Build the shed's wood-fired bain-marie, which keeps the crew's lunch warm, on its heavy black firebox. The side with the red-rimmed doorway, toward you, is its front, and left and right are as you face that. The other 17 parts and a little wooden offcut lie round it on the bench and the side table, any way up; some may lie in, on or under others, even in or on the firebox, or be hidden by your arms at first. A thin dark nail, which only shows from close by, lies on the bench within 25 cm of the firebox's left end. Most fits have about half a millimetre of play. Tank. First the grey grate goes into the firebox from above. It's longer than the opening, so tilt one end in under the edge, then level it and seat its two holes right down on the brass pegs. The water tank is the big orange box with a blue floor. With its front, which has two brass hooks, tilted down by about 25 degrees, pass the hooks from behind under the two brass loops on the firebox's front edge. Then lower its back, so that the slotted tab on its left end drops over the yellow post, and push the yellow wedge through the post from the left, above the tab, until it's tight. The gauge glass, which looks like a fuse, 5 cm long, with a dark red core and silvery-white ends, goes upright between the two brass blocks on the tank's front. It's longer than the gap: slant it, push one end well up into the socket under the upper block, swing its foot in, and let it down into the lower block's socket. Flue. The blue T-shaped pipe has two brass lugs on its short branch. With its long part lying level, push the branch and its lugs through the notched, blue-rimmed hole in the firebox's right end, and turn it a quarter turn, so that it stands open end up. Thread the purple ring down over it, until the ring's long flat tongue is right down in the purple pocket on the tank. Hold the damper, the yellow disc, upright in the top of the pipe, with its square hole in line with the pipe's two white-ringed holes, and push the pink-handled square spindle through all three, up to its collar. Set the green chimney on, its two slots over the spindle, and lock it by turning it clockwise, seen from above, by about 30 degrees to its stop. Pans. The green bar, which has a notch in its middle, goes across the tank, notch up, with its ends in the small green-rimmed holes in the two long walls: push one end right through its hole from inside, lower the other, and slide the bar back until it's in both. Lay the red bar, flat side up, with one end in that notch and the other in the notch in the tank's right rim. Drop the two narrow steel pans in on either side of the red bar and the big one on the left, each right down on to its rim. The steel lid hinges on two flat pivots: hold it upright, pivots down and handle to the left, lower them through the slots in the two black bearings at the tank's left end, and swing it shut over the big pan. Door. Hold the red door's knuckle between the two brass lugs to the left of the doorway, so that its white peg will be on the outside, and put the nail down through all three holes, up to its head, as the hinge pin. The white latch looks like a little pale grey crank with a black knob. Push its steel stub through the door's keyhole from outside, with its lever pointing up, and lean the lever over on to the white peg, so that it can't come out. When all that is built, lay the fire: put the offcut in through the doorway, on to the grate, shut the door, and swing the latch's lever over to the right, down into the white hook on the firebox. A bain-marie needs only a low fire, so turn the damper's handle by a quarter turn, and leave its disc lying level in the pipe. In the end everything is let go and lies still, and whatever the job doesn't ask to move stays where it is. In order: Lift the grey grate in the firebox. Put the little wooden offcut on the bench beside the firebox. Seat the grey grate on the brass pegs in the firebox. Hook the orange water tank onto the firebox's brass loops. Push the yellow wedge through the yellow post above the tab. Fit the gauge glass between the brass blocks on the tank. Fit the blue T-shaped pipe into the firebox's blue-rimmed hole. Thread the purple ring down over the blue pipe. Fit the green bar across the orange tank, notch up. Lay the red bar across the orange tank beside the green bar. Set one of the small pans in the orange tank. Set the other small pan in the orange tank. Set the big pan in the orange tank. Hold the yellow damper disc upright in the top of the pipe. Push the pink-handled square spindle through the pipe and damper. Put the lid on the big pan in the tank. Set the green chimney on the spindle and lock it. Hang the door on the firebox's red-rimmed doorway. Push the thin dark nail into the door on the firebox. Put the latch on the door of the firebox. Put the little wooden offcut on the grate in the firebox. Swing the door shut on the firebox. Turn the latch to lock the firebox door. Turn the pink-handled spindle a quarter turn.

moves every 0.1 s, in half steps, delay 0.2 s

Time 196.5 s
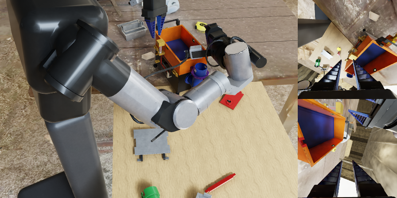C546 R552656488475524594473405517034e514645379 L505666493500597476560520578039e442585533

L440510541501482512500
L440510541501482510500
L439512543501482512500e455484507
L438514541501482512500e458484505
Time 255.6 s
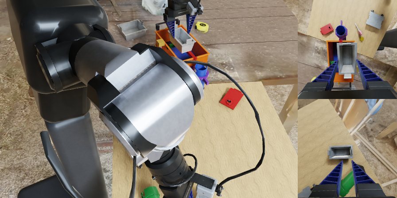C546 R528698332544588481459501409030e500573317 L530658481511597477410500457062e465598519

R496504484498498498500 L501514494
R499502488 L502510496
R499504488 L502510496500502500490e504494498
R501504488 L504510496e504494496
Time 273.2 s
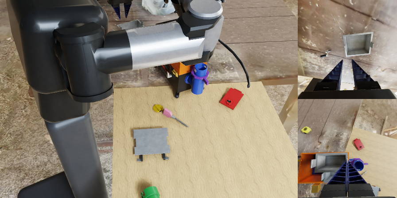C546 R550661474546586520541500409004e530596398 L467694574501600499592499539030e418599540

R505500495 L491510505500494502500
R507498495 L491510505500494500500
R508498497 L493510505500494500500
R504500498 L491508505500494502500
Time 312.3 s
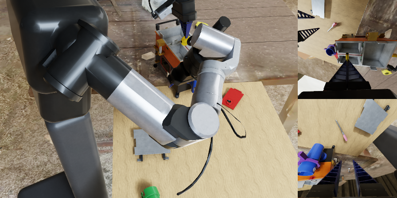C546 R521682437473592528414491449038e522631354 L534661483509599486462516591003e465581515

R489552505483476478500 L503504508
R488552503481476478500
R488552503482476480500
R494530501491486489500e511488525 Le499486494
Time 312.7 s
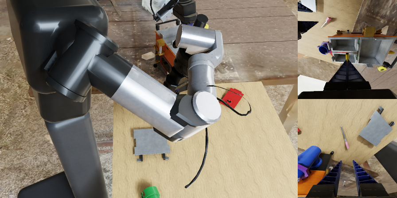C546 R520691437484598515421497438038e524631360 L536663487511599492460512591003e466581515

R496526500491488489500e511484523 Le499486494
R500530500488486485500 L500498504
R492532503490486487500
R498520500493492491500
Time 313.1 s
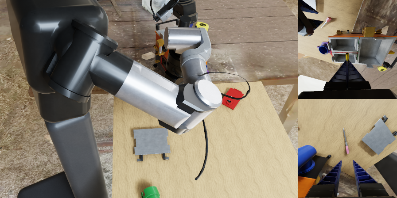C546 R519699438495600504429499429038e526630367 L536663487511599492460512591003e466580514

R496516500493494495500
R500516502495492493500e506488519
R500516500495492493500e508484517
R502512500495494495500
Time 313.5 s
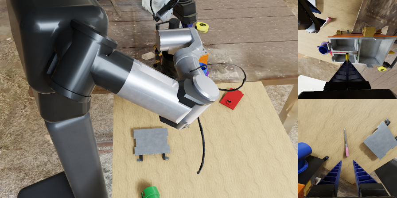C546 R517705438502600498435500424038e525631373 L536663487511599492461512591003e466579514

R500510502495496495500 Le501488494
R500510502497496494500 Le501486494
R498510500498496496500
R498510500498496496500
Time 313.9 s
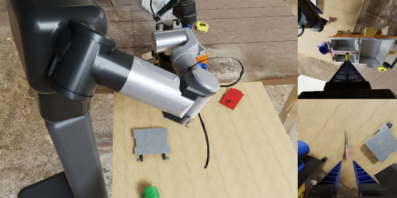C546 R517707439506600495439500421038e526630376 L536663487511599492460512591003e466579514

R500506502e507486509
R500502500e509482505
R504498498
hold
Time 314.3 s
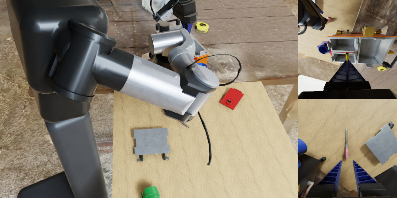C546 R517709439508600494440500420038e526629378 L536663487511599492460512591003e466578513

hold
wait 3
R502516500
R506532497
R505540493
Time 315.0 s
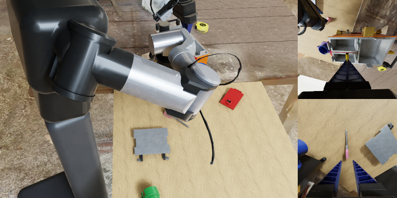C546 R517709439508599494440500420038e526628378 L536663487511599492460512591003e466578513

R505538495
R504526498
R502520496
R502520498
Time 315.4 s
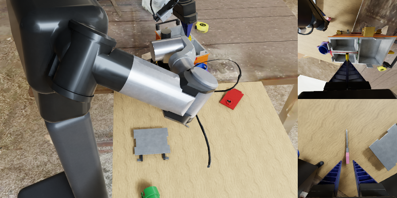C546 R518715438508599494440500420038e525631377 L536663487511599492460512591003e466578513

R502520498
R502516498
R500512498
R500512500
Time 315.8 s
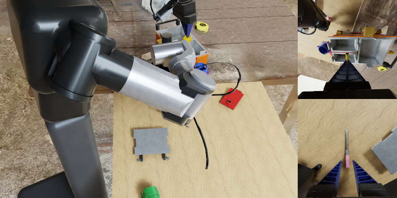C546 R519719438508599494440500420038e524632377 L536663487511599492460512591003e466578513

R500514500
R502512498
R502508498
R502504500
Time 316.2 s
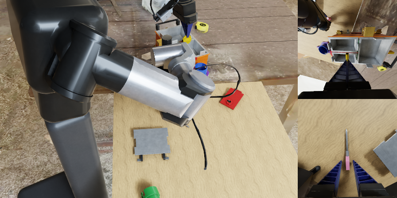C546 R519721438508599494440500420038e524633377 L536663487511599492460512591003e466578513

hold
hold
hold
R500502500500498500463
R500502500500498500463
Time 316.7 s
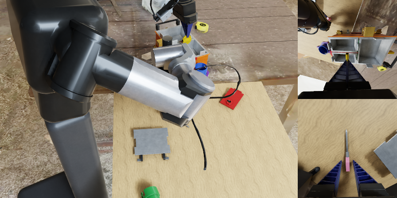C546 R519722438508599494440500420038e524633377 L536663487511599492460512591003e466578513

R500502498500500500478
R500502498500500500492
R500502500500500500492
R500502500500500500492
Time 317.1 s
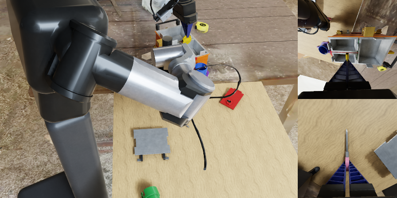C546 R519722438508599494441500419010e524633377 L536663487511599492460512591003e466578513

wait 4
R500478500 L506482485
R500456500 L513466472
R503432506514500498492 L524452451
R501424510528498497492 L531448438
R497436508530496497492 L532470432
R493452507528494497492 L533496436
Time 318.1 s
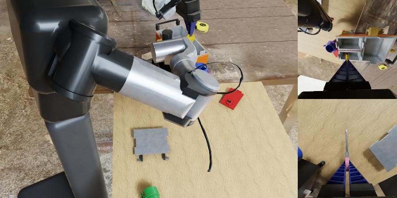C546 R519714438509600497441503420010e526630374 L538658482510599492460511591003e468576509

R493464505524496497492e491500445 L526508445
R495466505524496495492e488502445 L525524453
R495466507526494495492 L523540457
R496472504522494495492 L518544466
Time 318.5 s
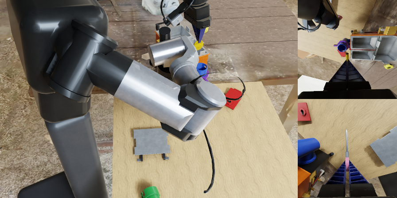C546 R519702439512597520444523421010e526626359 L545656466511599492461512591003e475577497

R497470506525492493492 L512542482
R497466506533490490492 L507546491
R495466505533490490492 L502530498
R493468505531488492492 L500508500
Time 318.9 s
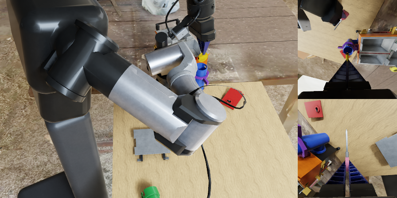C546 R519696441515591539449541424010e523624347 L548664459511599492461512591003e479581491

R493470505531486490492 L502498504
R496472502531488488492
R492474503531486488492
R495476505531484488492
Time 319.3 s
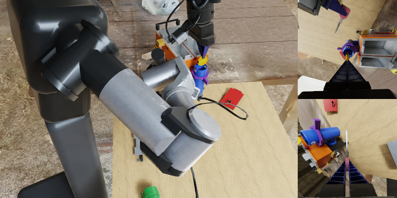C546 R518689443517577561460562433010e517621334 L548667459511599492461512591003e480583491

R496480502529484489492
R500482502527484489492
R500484502527484489492
R500484502527482489492
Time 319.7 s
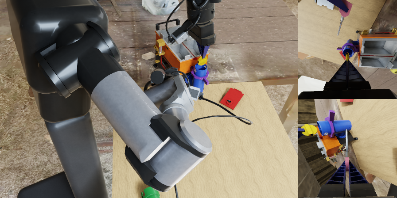C546 R516683445514559579475580445010e511618325 L548667459511599492461512591003e480583491

R500488502527482489492
R502490502527480489492
R498496502527480491492
R500500504525480489492
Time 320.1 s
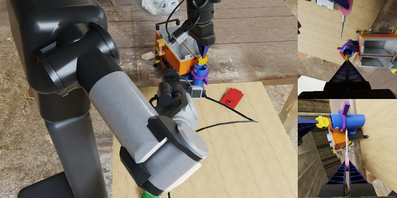C546 R516679446506539592489592461010e509618323 L548667459511599492461512591003e480583491

R500506504525480491492
R502508504527478491492
R509510505517486494492e520520534
R515508506505494495492e519506524
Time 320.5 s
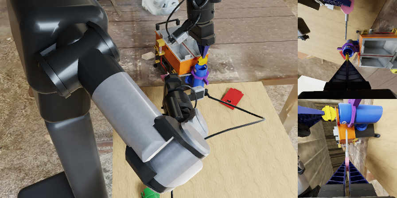C546 R514678447493520598500598480010e511622327 L548667459511599492461512591003e480583491

R511504507504496498492 Le499492494
R511502505504496498492 Le499492494
R511502505504496498492
R509500505504496498492
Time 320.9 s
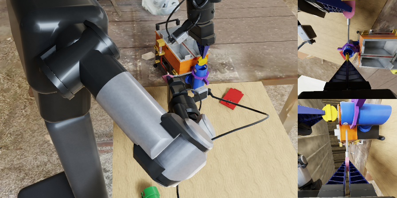C546 R516679448488514598504599487010e513625332 L548667459511599492460512591003e479583491

R504502504
R504500502
hold
hold
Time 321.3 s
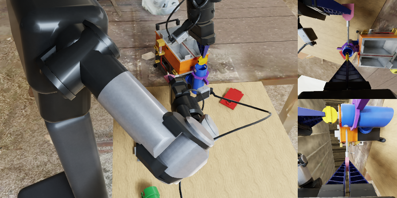C546 R518679449486512598505599489010e514626334 L548667460511599492460512591003e479582490

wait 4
L498504500
L498508500
L498508502502498502498
L498510502
L498510502
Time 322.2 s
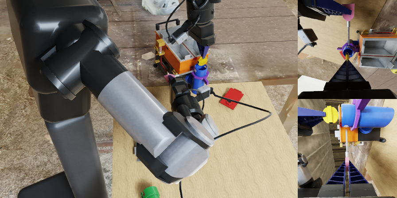C546 R518679449486512598505599489010e515626334 L548667459511599492461512591003e479582490

L498512502
L498512502
L496512500
L498512500
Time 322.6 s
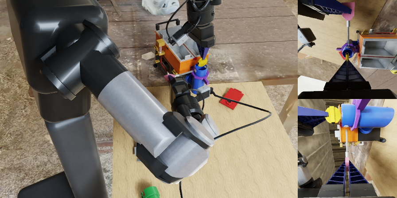C546 R518679449486512598505599489010e515626334 L548669459511599493460511591003e480583490

L498514500
L498514502
L498512504
L498512502
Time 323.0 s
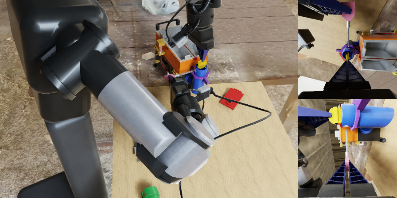C546 R518679449486512598505599489010e515626334 L548671459511599493460511591003e480584490

L498512502
L498512500
L498512502
L498512502
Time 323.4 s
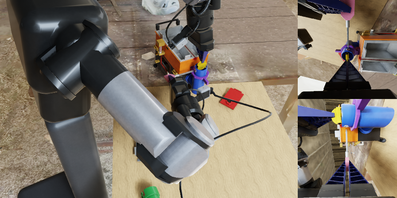C546 R518679449486512598505599489010e515626334 L548672459511599493460511591003e480585490

L498512502
L498512500
L498512502
L500512502
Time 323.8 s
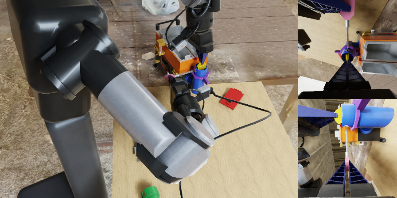C546 R518679449486512598505599489010e515626334 L548674459511599493460511591003e480586490

L500512502
L498512502
L498508502
L498502500
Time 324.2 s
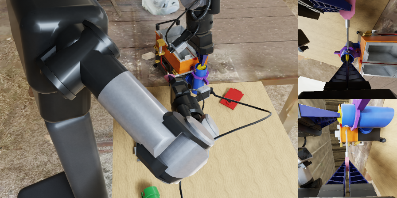C546 R518679449486512598505599489010e515626334 L548676459511599493460511591003e481587489

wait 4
R504500500502500502492
R506498501
R504500504
R502500502500502500492
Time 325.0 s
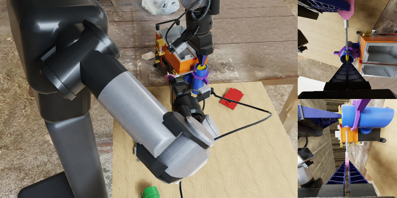C546 R518679449485511598505599489010e515626334 L548677460511599493460511591003e481587489

hold
hold
hold
hold
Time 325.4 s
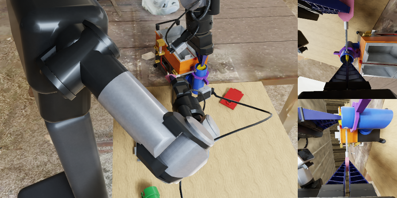C546 R519679449486511598504599489010e515626334 L548677460511599493460511591003e481587489

L500500500498500500509
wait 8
R502500502
R502500504
R504500504
R506500503
R506502503
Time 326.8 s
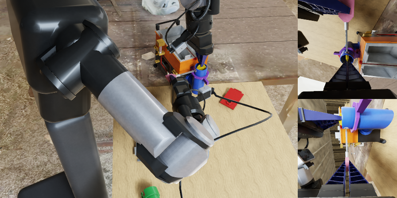C546 R519679449486511598504599490010e515626334 L548677460511599492460511591003e481587490

R506500503
R504500504
R504500504
R504502504
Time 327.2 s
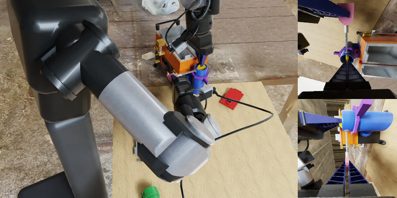C546 R520679450487511598504599489010e515626335 L548677460511599492460511591003e481587490

R504502504
R504502504
R504502502
R506502501
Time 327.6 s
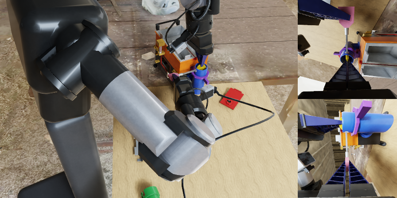C546 R522679450487511599504599490010e515627336 L548677460511599492460511591003e481587490

R506502503
R506502503
R506502503
R506502503
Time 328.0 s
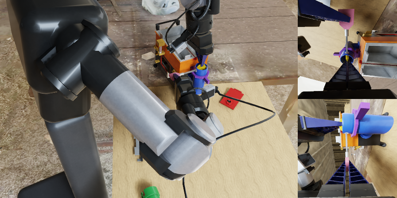C546 R522679451486511598504599490010e516627336 L548677460511599492460511591003e481587490

R506502503
R506502503
R506500503
R506500503
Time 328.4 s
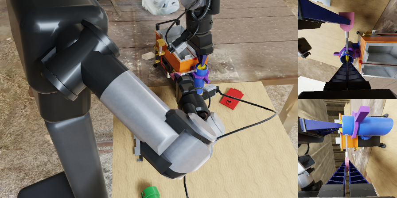C546 R524679451486511598504599490010e516627337 L548677460511599492460511591003e481587490

R506502503
R506502501
R508502501
R506502501
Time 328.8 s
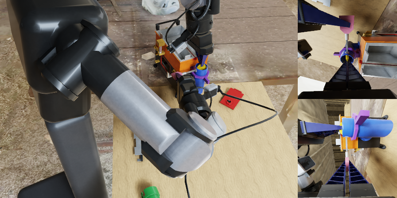C546 R525679452486511598504599490010e517627338 L548677460511599492460511591003e481587490

R504502502
hold
hold
hold
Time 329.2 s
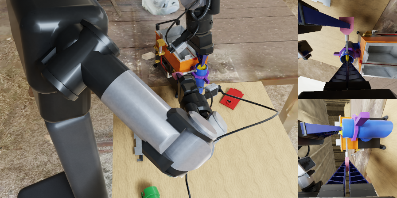C546 R525679452486511598504599490010e517627338 L548677460511599492460512591003e481587490

hold
hold
L500500500502500500514
L500500500502500500512
L500500500500500500506
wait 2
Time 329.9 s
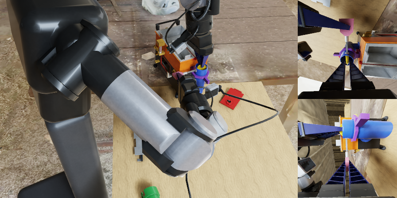C546 R526679452486511598504599490010e517627338 L548677459510599493460511591014e481587490

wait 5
R502500502500500498509
R504500504
R504500504
R506498503
R506498503
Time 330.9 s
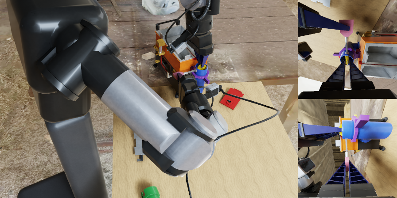C546 R526679452487511598505599489010e517627339 L548677460510599493460511591014e481587490

R508498503
R508498503
R506498503
R506498503
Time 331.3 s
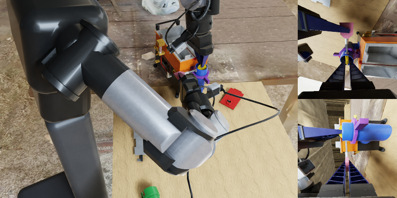C546 R527679453487511598505599489010e518627339 L548677460510599493460511591014e481587490

R506498503
R506498503
R506498503
R506498503
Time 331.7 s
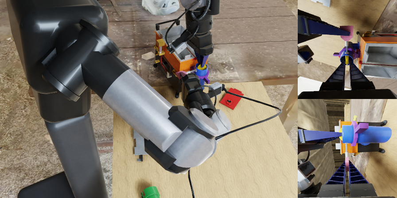C546 R529679453487511598505599489010e518627341 L548677460510599493460511591014e481587490

R506498503
R506498503
R506498503
R506498503
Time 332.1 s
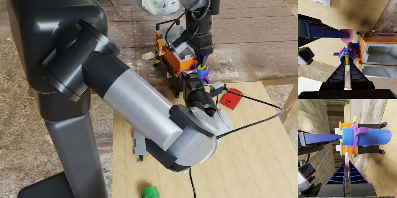C546 R530679454487511598505599489010e519628342 L548677460510599493460511591014e481587490

R506498503
R506498503
R508498503
R511498505
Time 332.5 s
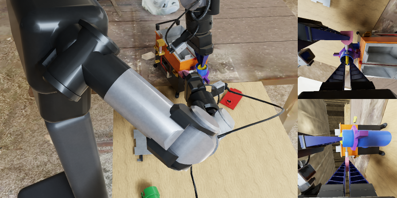C546 R531679455486511598505599489010e519628343 L548677460510599493460511591014e481587490

R511500505
R510500503
R512500503
R500500500500500500500
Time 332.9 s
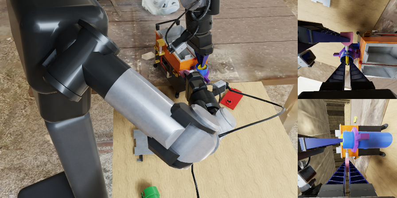C546 R532679455486511598505599490010e520628344 L548677460510599493460511591014e481587490

R500500500
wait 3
R504498502
R506498503
R508498503
R510498503
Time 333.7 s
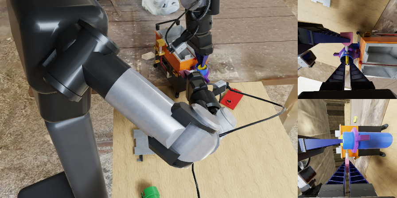C546 R532679456485511598505599490010e520628344 L548677460510599493460511591014e481587490

R500500500
R500500500500500500500
hold
hold
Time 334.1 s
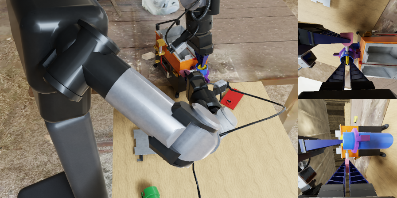C546 R533679456485511598505599490010e520628344 L548677460510599493460511591014e481587490

hold
hold
R504498502
R506496503
R508496503
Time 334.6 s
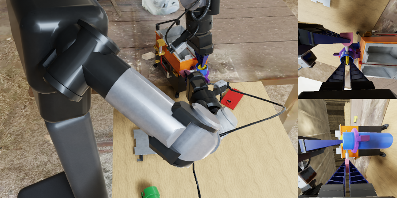C546 R533679456485511598504599490010e520628345 L548677460510599493460511591014e481587490

R510498503502502498500
R512498503
R514498502
R514502502
